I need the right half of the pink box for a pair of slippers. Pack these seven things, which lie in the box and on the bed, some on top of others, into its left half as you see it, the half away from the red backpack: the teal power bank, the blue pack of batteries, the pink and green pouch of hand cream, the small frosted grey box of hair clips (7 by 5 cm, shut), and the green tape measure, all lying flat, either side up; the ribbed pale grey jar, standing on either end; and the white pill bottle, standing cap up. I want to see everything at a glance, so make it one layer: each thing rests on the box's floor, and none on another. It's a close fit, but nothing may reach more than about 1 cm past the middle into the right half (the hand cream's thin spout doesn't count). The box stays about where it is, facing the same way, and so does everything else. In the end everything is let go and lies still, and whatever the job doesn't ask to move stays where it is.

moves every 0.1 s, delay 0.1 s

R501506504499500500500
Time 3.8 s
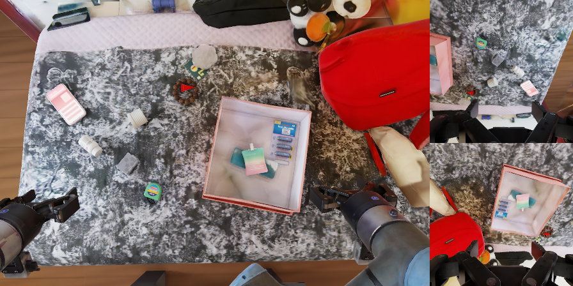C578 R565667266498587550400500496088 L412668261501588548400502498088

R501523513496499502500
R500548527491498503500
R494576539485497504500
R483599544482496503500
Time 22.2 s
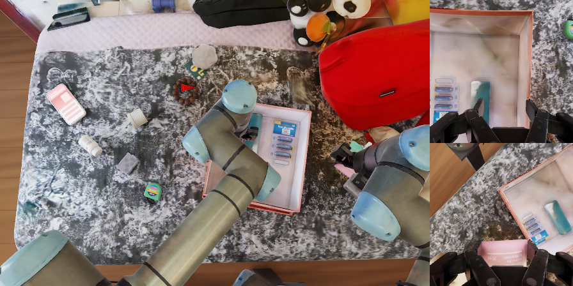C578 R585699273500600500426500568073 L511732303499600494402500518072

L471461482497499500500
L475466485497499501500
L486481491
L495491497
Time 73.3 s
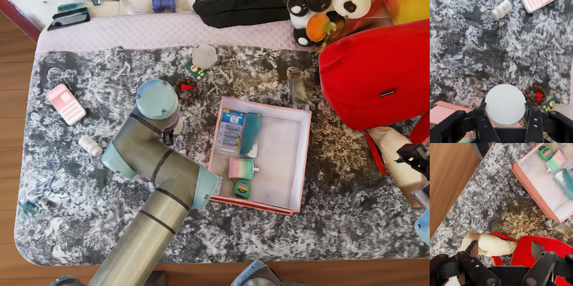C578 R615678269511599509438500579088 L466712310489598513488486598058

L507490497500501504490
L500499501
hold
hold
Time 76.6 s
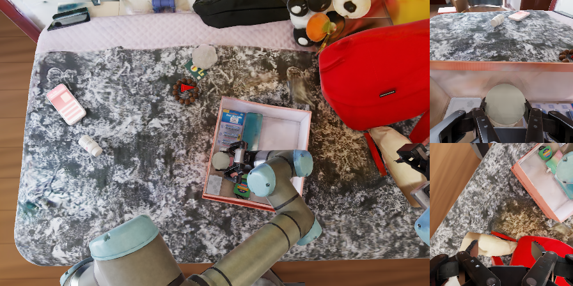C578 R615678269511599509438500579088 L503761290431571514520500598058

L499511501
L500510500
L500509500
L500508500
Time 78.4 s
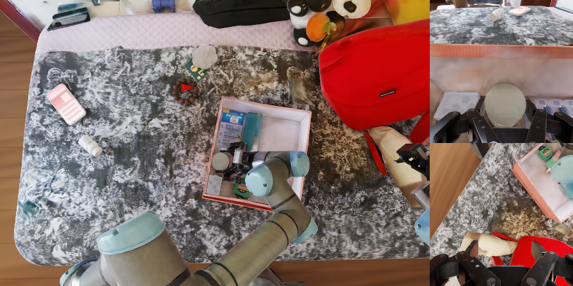C578 R615678269511599509438500579088 L503767290431571514520500598068

L502447500
L503442500
L497440500502499499494
L492440501503497498494
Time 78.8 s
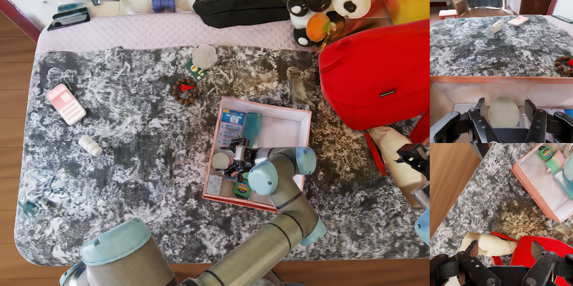C578 R615678269511599509438500579088 L503750290430570514520500598068

L478443504508492496494
L468446506511488494500
L459449506514486493500
L459449506514486493500
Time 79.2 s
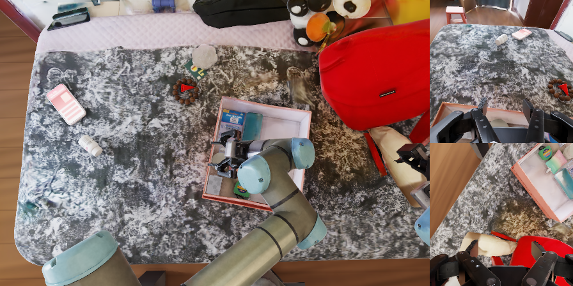C578 R615678269511599509438500579088 L495731292433573514509490599063

L458448506514486494500
L459448506514485494500
L463455505512487494500
L468461505511489494500
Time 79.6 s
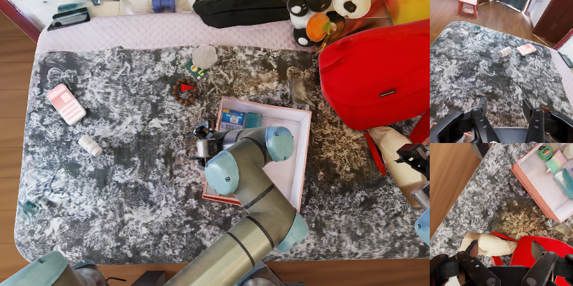C578 R615678269511599509438500579088 L480713294436575515490473596063

L482477503506494497500
L492489501503497499500
hold
hold
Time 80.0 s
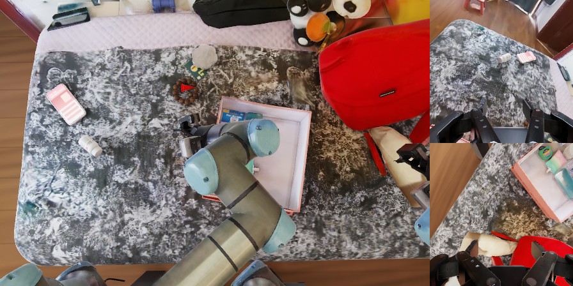C578 R615678269511599509438500579088 L474705295438577516482467593063

hold
L497498501500501501500
L487498503498503505500
L473497505495507511500
L457497508491510517500
L445495511487513523500
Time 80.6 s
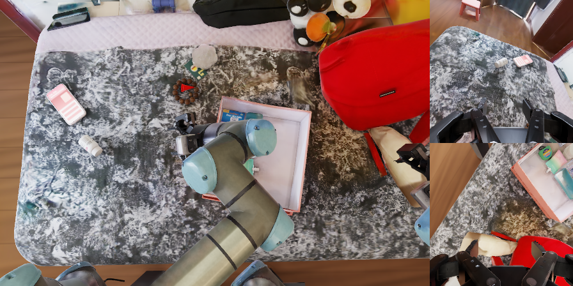C578 R615678269511599509438500579088 L468704297432572517490469594063

L436492514482515528500
L430487517477518532500
L428484520471520534500
L428481523466522536500
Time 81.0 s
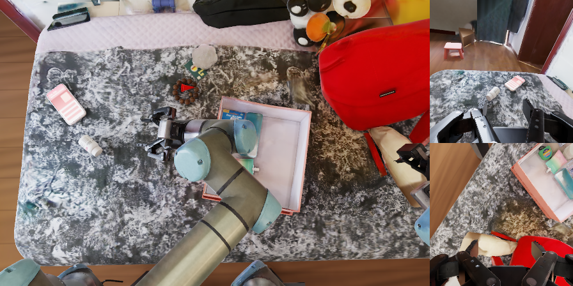C578 R615678269511599509438500579088 L445701302414548518516492598063

L432482526460523538500
L436484530455523539500
L443490534450523539500
L449499536446523539500
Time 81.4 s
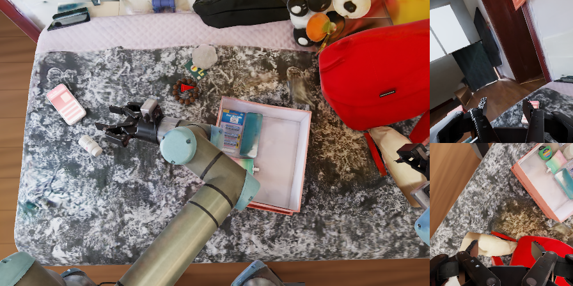C578 R615678269511599509438500579088 L421695313406515529533551580063

L456511536442523537500
L461524534439522536500
L466537530438522533500
L469551523438522531500
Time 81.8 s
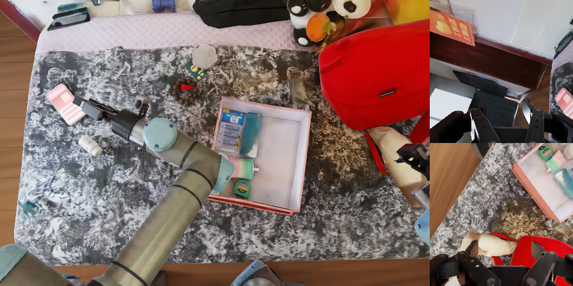C578 R615678269511599509438500579088 L406699326414500552510598515063

L471563513438521527500
L473570501439521524500
L476574490442520519500
L478575479445520515500
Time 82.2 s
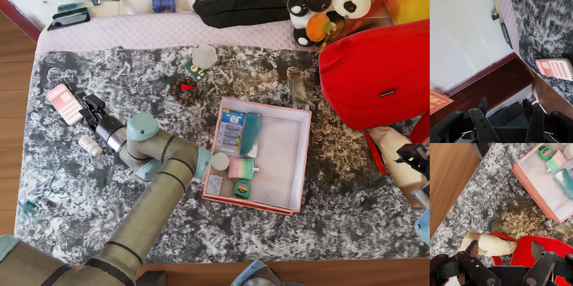C578 R615678269511599509438500579088 L396721330428520567471579446063

L481572471449519512500
L484566464454518509500
L487557461460516505500
L490547461466513503500
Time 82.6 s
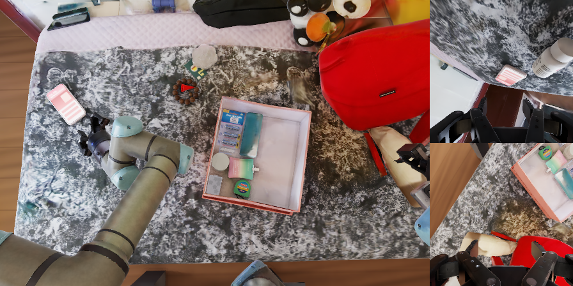C578 R615678269511599509438500579088 L389746320439550561445529421063

L493537466472510501500
L496527473480507501500
L497516483488504500500
L498507492495502500500
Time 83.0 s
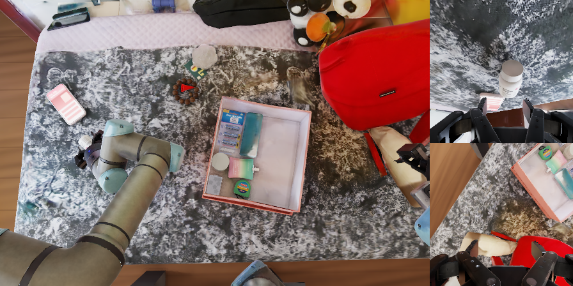C578 R615678269511599509438500579088 L387759309444567549436502424063

L499502497
hold
hold
hold
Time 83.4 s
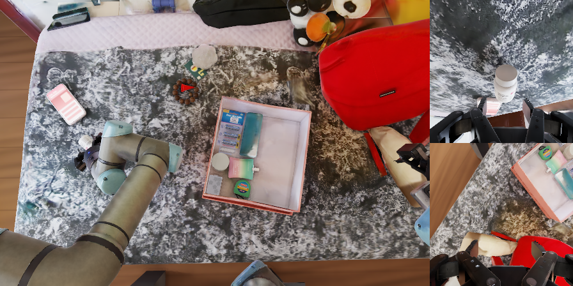C578 R615678269511599509438500579088 L387760307445568548435500424063

hold
L499505500502500503500
L498511500504500506500
L498516499505500507500
L498516499505499506500
L499516499503500503500
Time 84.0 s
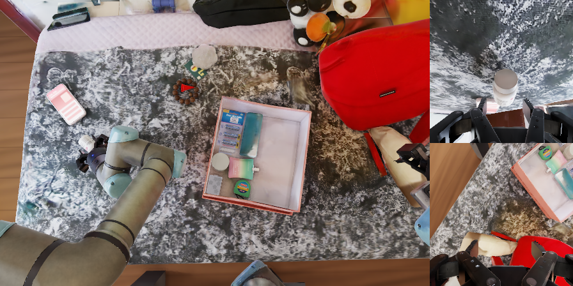C578 R615678269511599509438500579088 L386763307441562551435500424063

L500516500
L500516500
L499517500
L499511499499499500460
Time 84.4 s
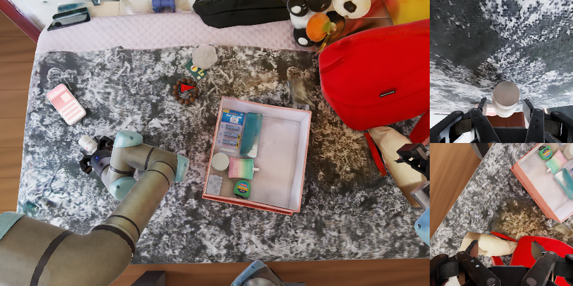C578 R615678269511599509438500579088 L386769307440560552435501424063

L499506499499499500460
L500501500500500500460
L500501500500500500460
L500500500500500500460
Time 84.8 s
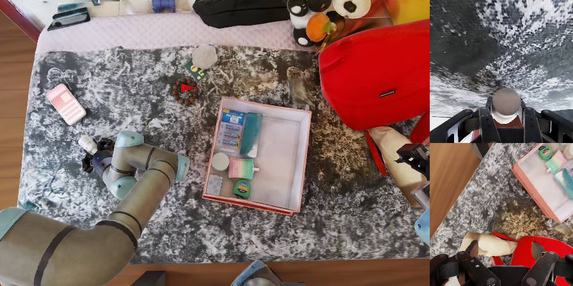C578 R615678269511599509438500579088 L386771307439560552435500424043

L500500500500500500460
L500501500500500500460
hold
hold
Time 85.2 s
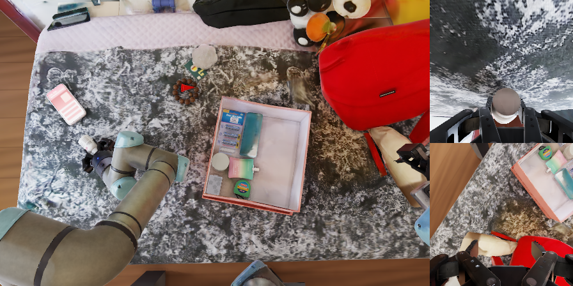C578 R615678269511599509438500579088 L386771307439560552435500424043

hold
hold
L502484499
L504469499499501500490
L517455496493505499490
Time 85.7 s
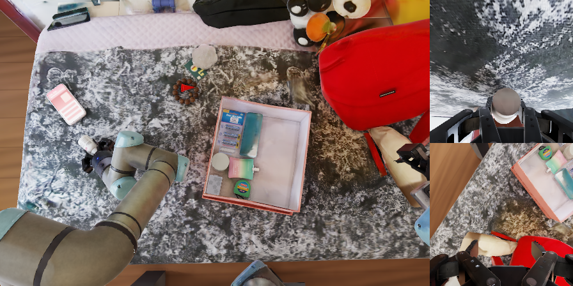C578 R615678269511599509438500579088 L386768307439560552435500424043

L528455493486510498490
L538454490482513497490
L538455490482513497490
L539454490482513498490
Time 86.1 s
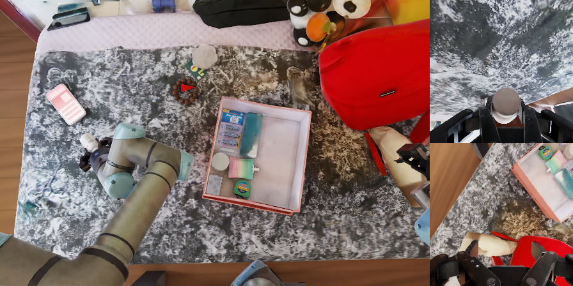C578 R615678269511599509438500579088 L396752304446570547427489433043

L539455490481513498490
L539455489482513497490
L539455489482512497490
L539454489482512497490
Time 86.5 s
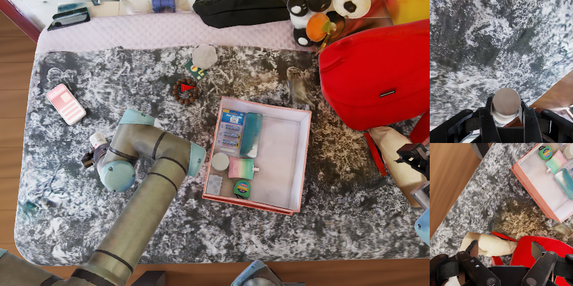C578 R615678269511599509438500579088 L409737300455581537417477449043

L540455489482513498490
L539455488482513497490
L539455488482513497490
L536458490483511497490
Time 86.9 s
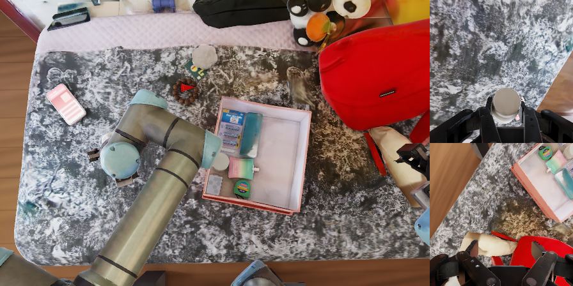C578 R615678269511599509438500579088 L423721295463590524409471469043

L533463491484511498490
L520478494490506499490
L508490497496503500490
hold
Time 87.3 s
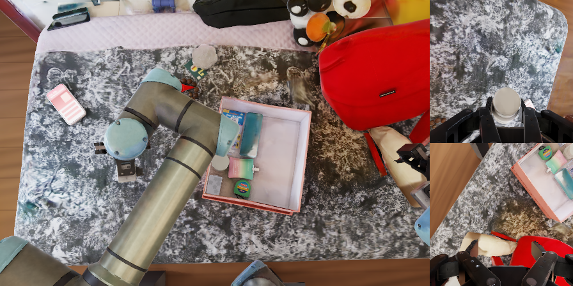C578 R615678269511599509438500579088 L433709292467593512406469485043

hold
hold
hold
L510502501497502499490
L535508502489509498490
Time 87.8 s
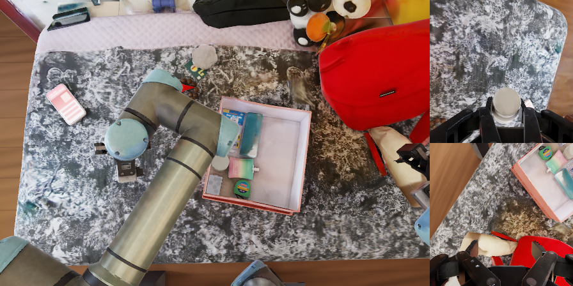C578 R615678269511599509438500579088 L434709292467593513406468485043

L571518500478518497490
L603527493468525497490
L622532482462528496490
L629534469459528495490
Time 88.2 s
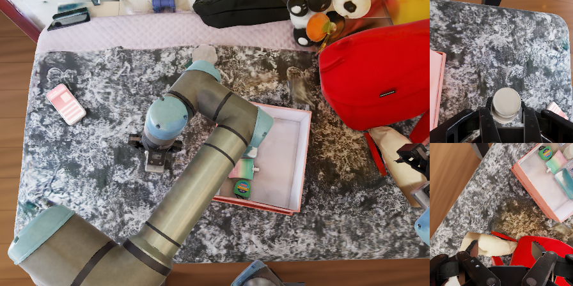C578 R615678269511599509438500579088 L460715290470595493405471515043

L623534458460526495490
L608531453464522496490
L584525456471517497490
L554516469481510498490
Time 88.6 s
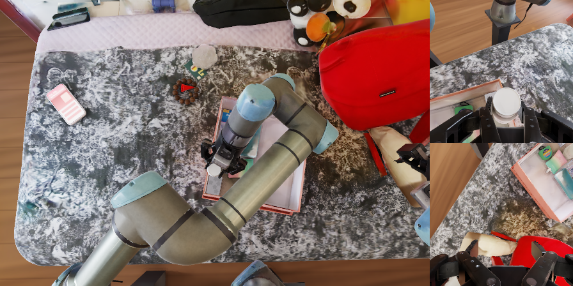C578 R615678269511599509438500579088 L502727275467585459415493552043

L524508485492504499490
L506503496
hold
hold
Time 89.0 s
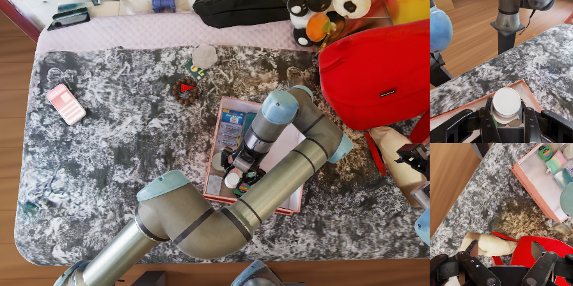C578 R615678269511599509438500579088 L511730269465580451418500558043

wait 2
L500518500
L499557498
L495592495
L493588493
